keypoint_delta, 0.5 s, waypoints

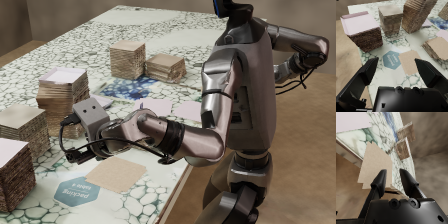R 207 565 1290, -79 36 50, -4 -83 55, 28. L -169 473 733, -53 57 63, 74 -5 67, 82. Camera 620, 0 47 88, 100 0 0

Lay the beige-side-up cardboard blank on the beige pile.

R571528491484483496464451455 L500500500
